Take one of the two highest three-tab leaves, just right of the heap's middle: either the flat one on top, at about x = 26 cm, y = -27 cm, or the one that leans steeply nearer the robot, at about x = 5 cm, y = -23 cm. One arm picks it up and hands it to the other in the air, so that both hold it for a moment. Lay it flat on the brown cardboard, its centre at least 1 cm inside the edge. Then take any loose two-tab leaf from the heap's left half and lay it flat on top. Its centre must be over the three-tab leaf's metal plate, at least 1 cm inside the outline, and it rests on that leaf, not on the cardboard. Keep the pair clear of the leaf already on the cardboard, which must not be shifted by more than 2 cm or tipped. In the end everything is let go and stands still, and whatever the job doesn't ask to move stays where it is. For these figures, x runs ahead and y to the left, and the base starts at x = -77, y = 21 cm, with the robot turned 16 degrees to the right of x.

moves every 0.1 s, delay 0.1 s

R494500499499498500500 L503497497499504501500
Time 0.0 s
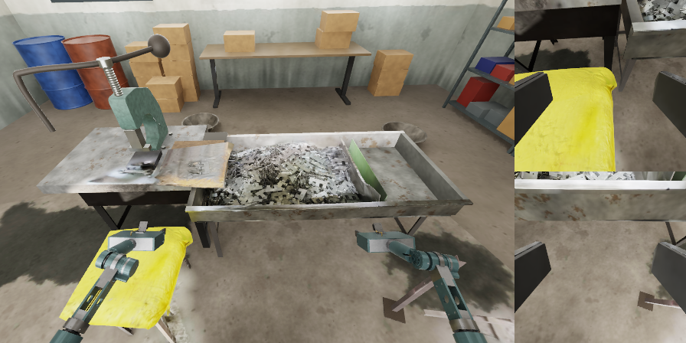C541 R605692376502569573600497501080e608646237 L393690379497567574600505499080e387645239 E500541

R488497501499497500500 L507493496499508501500
R475496499497494499500 L512487490497517503500
R463495497495491498500 L517482483494526505500
R452494496493488498500 L518479481494530507500
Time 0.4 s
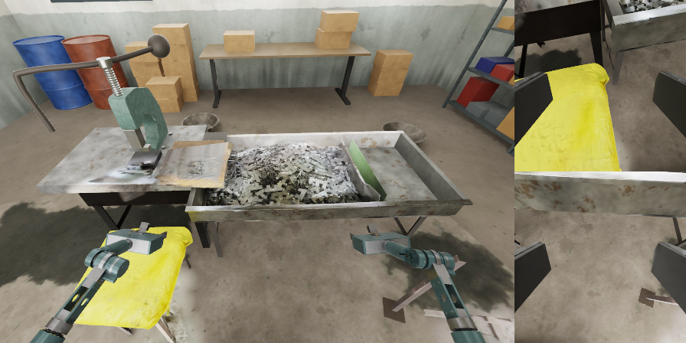C541 R596693373496574567599496510080e607646239 L399686372513573568596507473080e372640241 E500541

R444494495492486498500 L519478479494532507500
R442493495492486498500 L520476479494533507500
R442493494491485498500 L519476479493533507500
R443493495492485498500 L519476480493533507500
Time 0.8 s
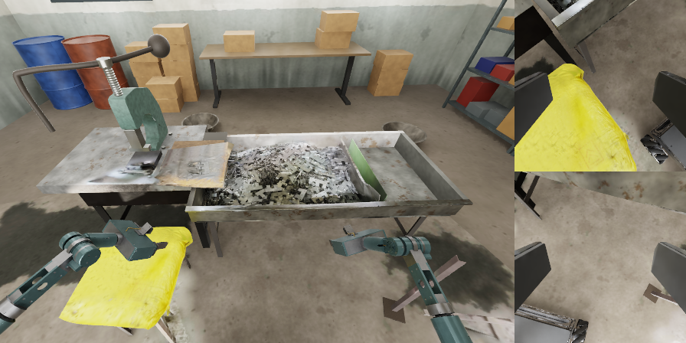C541 R572692368486584553594495533080e603645247 L408678362536582545570509429080e347625252 E500541

R442493496492486498500 L519475481494533507500
R444493496492487498500 L519475481494532507500
R446493496493487499500 L521475481494532506500
R457493498494489499500 L519479486495526504500
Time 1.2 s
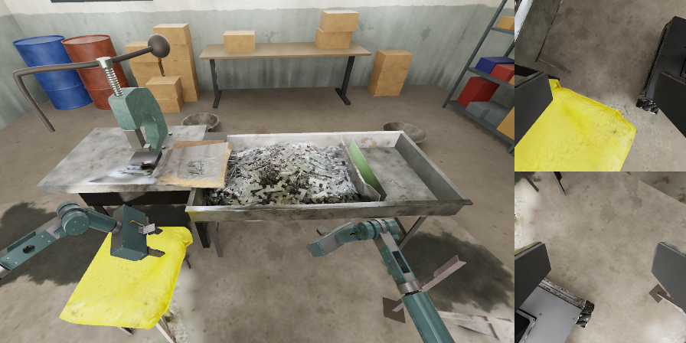C541 R548692363479591536585498552080e595643258 L416668351543589514524504403080e339612268 E500541

R465493500496492499500 L515482490496521504500
R476494502498495500500 L511488493498514502500
R485495503499497500500 L508492498500508501500
R492496504 L505496499500504501500
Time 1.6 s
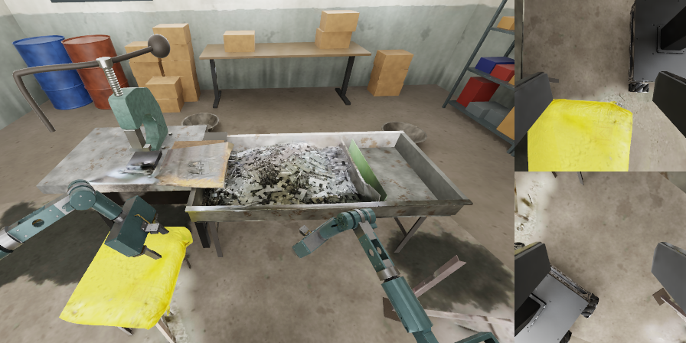C541 R539691362478593529580500560080e590641264 L420663347540592500501499400080e340608278 E500541

R496496504 L503498501
R498497503 L502499501
R498497504 L502499502
R499498502 L503499502
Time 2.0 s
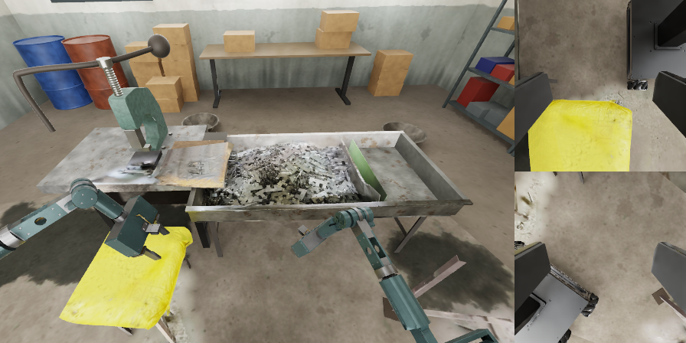C541 R538690362478593529580500560080e590641265 L420663347540592500500500400080e341607279 E500541

R499498501 L503499501
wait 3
B505500501
B510499501
B515498500
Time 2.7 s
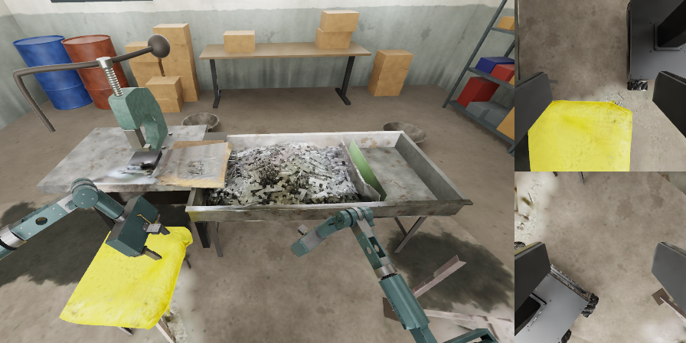C541 R538690362478593529580500560080e590641266 L421663347540592500500500400080e341608280 E500541

B518498500
B519497500
B519497500
B519497500
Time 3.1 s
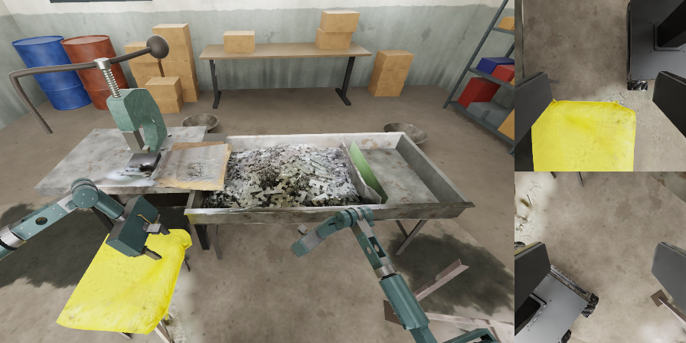C541 R538690362478593529580500560080e589641265 L421663347540592500500500400080e341608279 E500541

B519497500
B519497500
B519497500
B519497500
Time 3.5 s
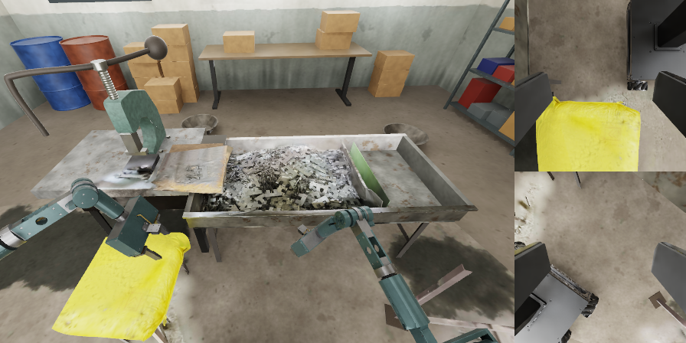C541 R538690362478593529580500560080e589641265 L421663347540592500500500400080e341608279 E500541

B519497500
B519497500
B519497500
B519497500
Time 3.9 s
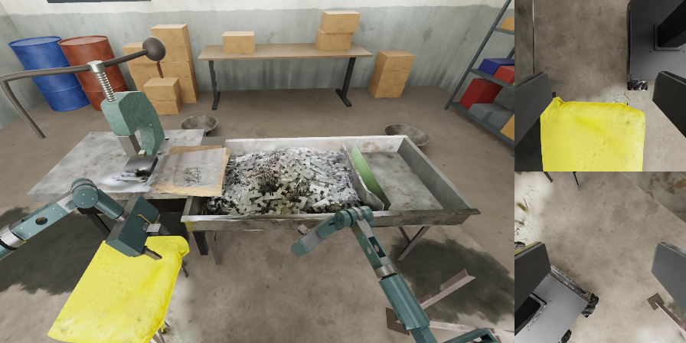C541 R538690362478593529580500560080e589641265 L421663347540592500500500400080e341608279 E500541

B519497500
B519497500
B519497500
B519497500
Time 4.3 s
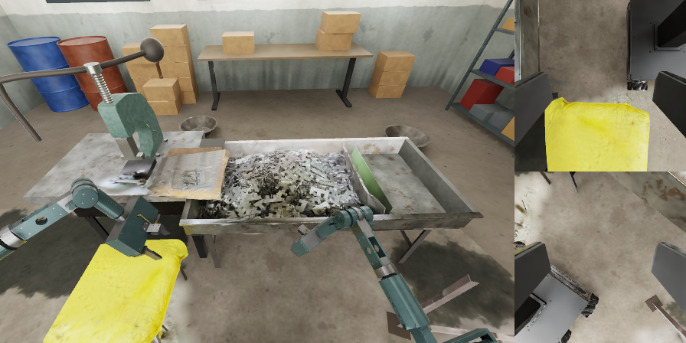C541 R538690362478593529580500560080e589641265 L421663347540592500500500400080e341608279 E500541

B519497500
B519497500
B519497500
B518497500
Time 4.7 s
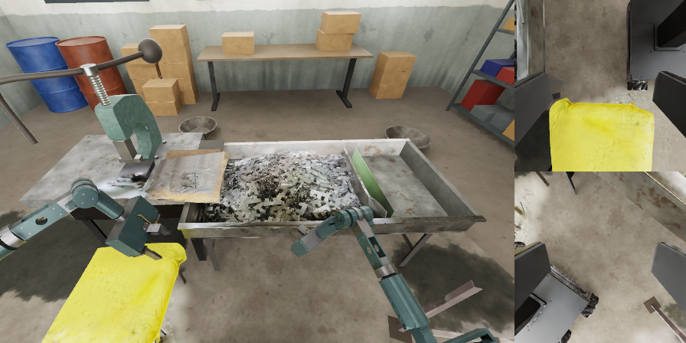C541 R538690362478593529580500560080e589641265 L421663347540592500500500400080e341608279 E500541

B518497500
B518497500
B519497500
B519497500
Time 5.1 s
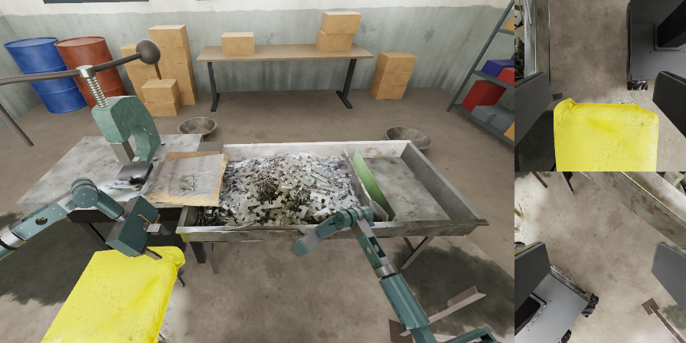C541 R538690362478593529580500560080e589641266 L421663347540592500500500400080e341608279 E500541

B519497500
B519497500
B519497500
B519497500
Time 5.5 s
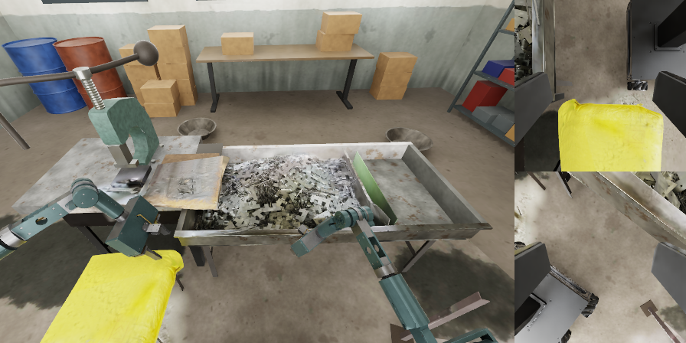C541 R538690362478593529580500560080e589641265 L421663347540592500500500400080e341608279 E500541

B519497500
B519497500
B519497500
B519497500
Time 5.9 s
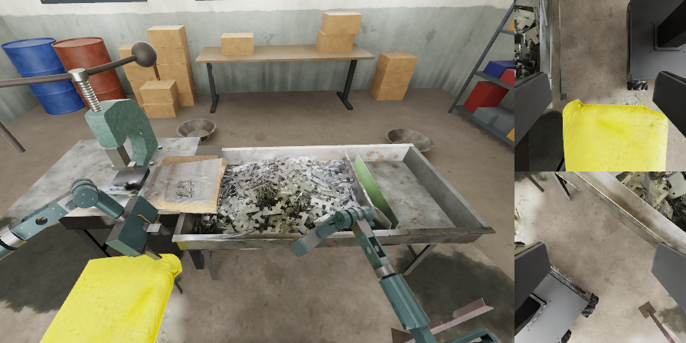C541 R538690362478593529580500560080e589641265 L421663347540592500500500400080e341608279 E500541

B519497500
B519497500
B519497500
B519497500
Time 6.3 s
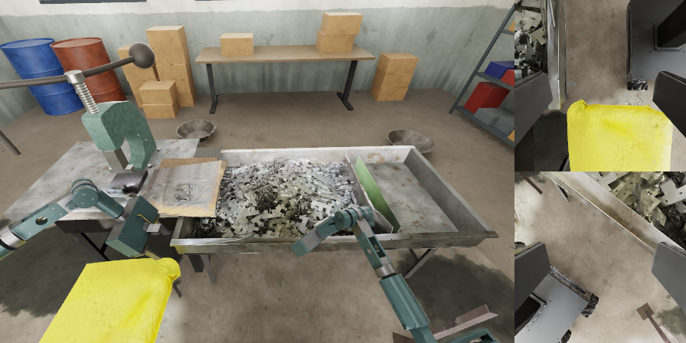C541 R538690362478593529580500560080e589641265 L421663347540592500500500400080e341608279 E500541

B519497500
B519497500
B519497500
B519497500
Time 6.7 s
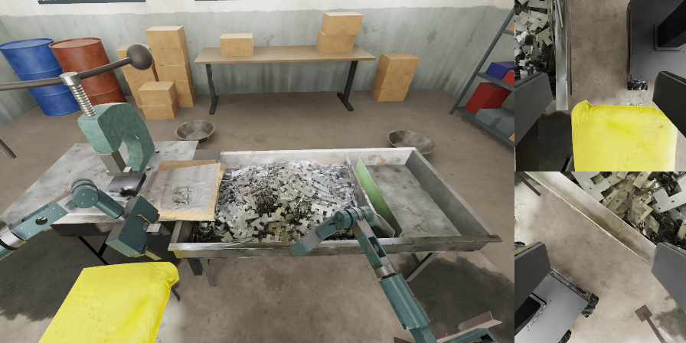C541 R538690362478593529580500560080e589641265 L421663347540592500500500400080e341608279 E500541

B519497500
B519497500
B519497500
B519497500
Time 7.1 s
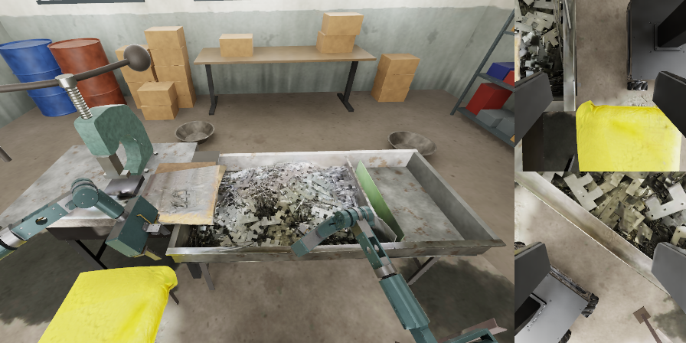C541 R538690362478593529580500560080e589641265 L421663347540592500500500400080e341608279 E500541

B518497500
B518497500
B518497500
B519497500
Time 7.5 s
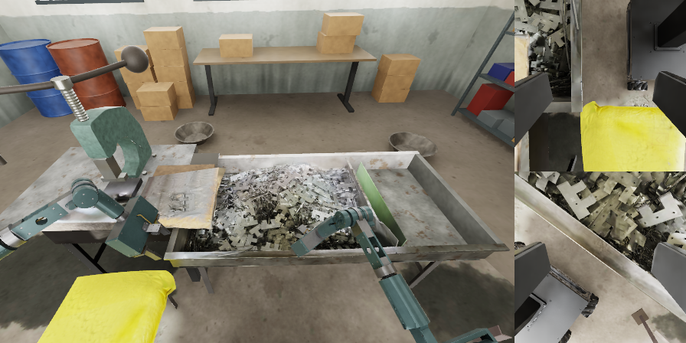C541 R538690362478593529580500560080e589641266 L421663347540592500500500400080e341608279 E500541

B519497500
B519497500
B519497500
B519497500
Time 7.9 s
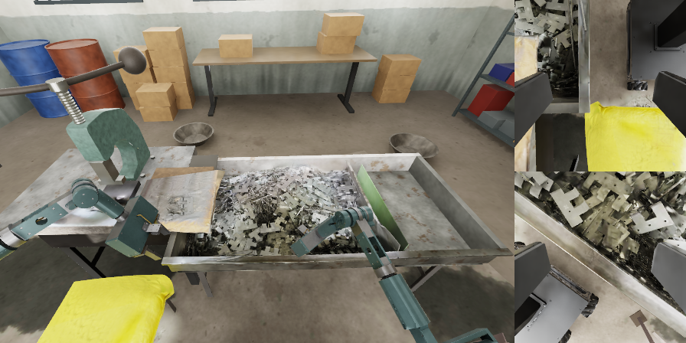C541 R538690362478593529580500560080e589641265 L421663347540592500500500400080e341608279 E500541

B519497500
B519497500
B519497500
B519497500
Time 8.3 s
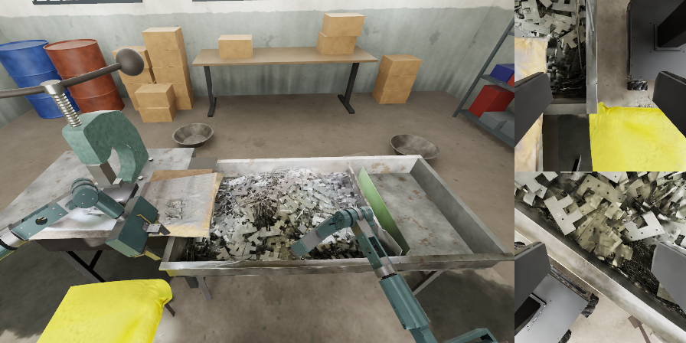C541 R538690362478593529580500560080e589641265 L421663347540592500500500400080e341608279 E500541

B519497500
B519497500
B519497500
B519497500
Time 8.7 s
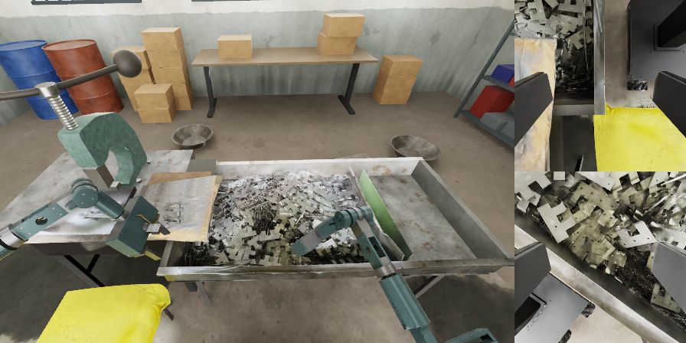C541 R538690362478593529580500560080e589641265 L421663347540592500500500400080e341608279 E500541

B519497500
B519497500
B519497500
B519497500
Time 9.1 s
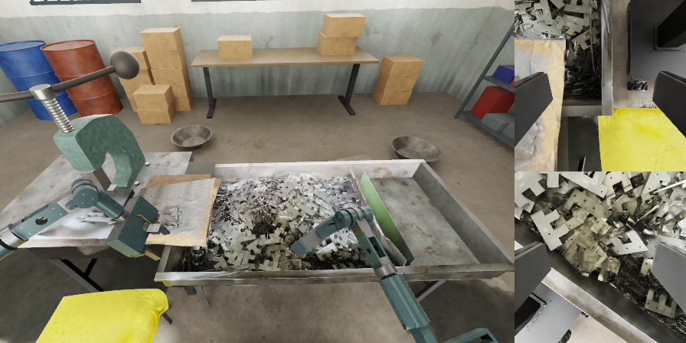C541 R538690362478593529580500560080e589641265 L421663347540592500500500400080e341608279 E500541

B519497500
B519497500
B519497500
B519497500
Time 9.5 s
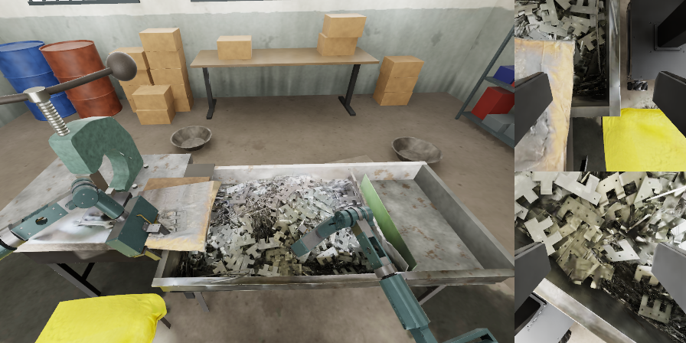C541 R538690362478593529580500560080e589641265 L421663347540592500500500400080e341608279 E500541

B519497500
B519497500
B519497500
B518497500
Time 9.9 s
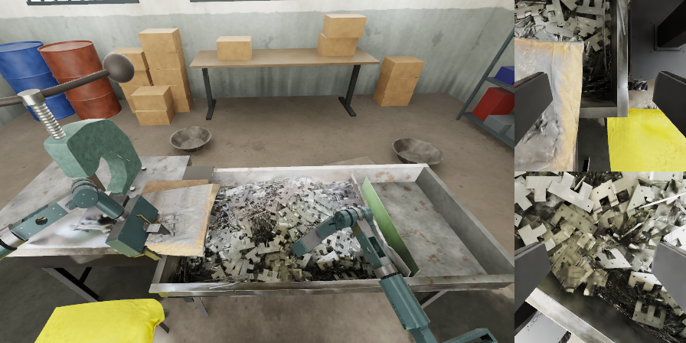C541 R538690362478593529580500560080e589641265 L421663347540592500500500400080e341608279 E500541

B518497500
B518497500
B519497500
B519497500
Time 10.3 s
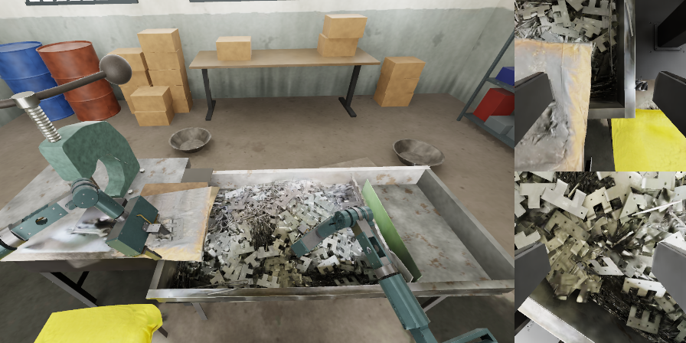C541 R538690362478593529580500560080e589641266 L421663347540592500500500400080e341608279 E500541

B519497500
B519497500
B519497500
B519497500
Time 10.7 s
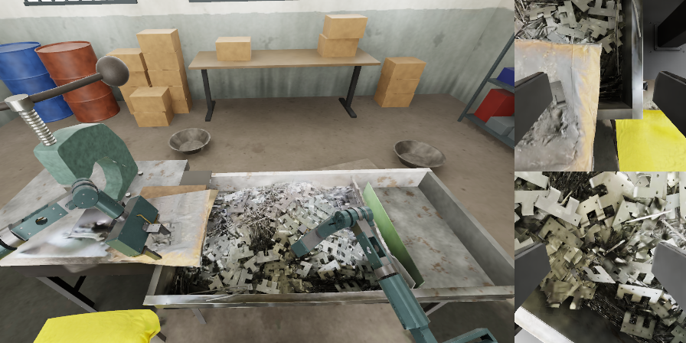C541 R538690362478593529580500560080e589641265 L421663347540592500500500400080e341608279 E500541

B519497500
B519497500
B519497500
B519497500
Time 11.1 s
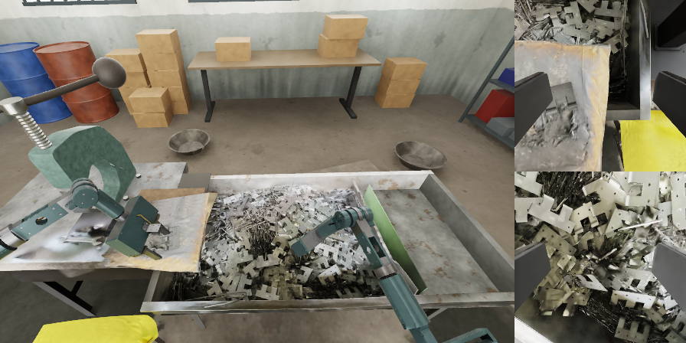C541 R538690362478593529580500560080e589641265 L421663347540592500500500400080e341608279 E500541

B519497500
B519497500
B519497500
B519497500
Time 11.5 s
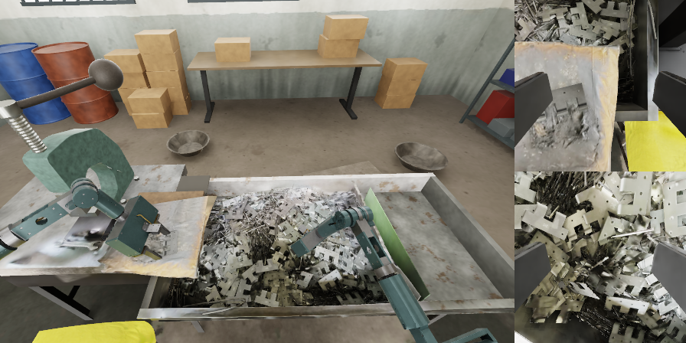C541 R538690362478593529580500560080e589641265 L421663347540592500500500400080e341608279 E500541

B519497500
B519497500
B519497500
B519497500
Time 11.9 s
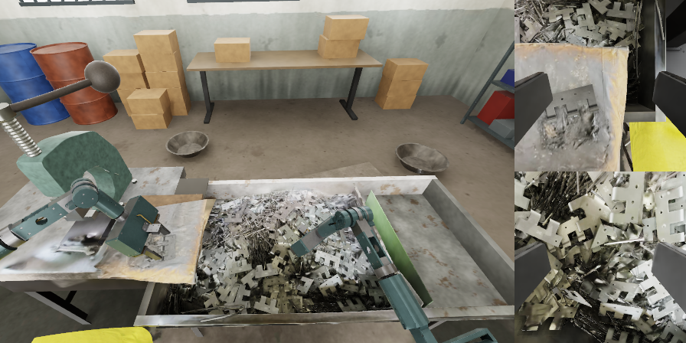C541 R538690362478593529580500560080e589641265 L421663347540592500500500400080e341608279 E500541

B519497500
B519497500
B519497500
B519497500
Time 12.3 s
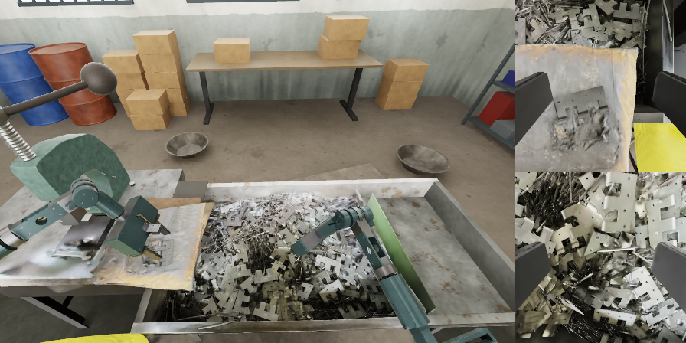C541 R538690362478593529580500560080e589641265 L421663347540592500500500400080e341608279 E500541

B519497500
B518497500
B518497500
B518497500
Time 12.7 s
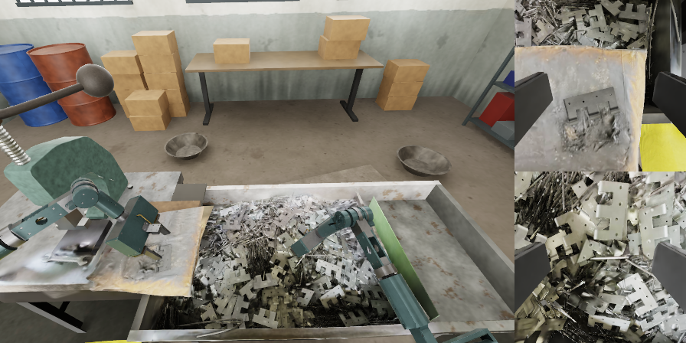C541 R538690362478593529580500560080e589641266 L421663347540592500500500400080e341608279 E500541

B519497500
B519497500
B519497500
B519497500
